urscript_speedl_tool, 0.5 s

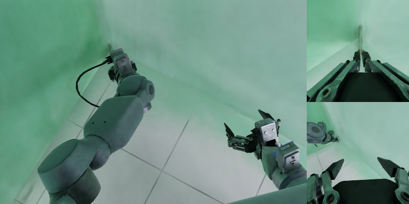R 239 965 247, -29 58 76, 93 -1 36, 101. L -126 1183 498, -27 74 61, 92 0 40, 6. Camera 1201, 0 96 29, 100 0 0

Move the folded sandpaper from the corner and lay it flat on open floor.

speedl(in_tool([0.000, 0.000, 0.000, 0.00, 0.00, 0.00]), a=5) # right
rq_move(0) # right
speedl(in_tool([-0.030, -0.015, -0.099, 0.00, 0.00, 0.00]), a=5) # left
rq_move(254) # left
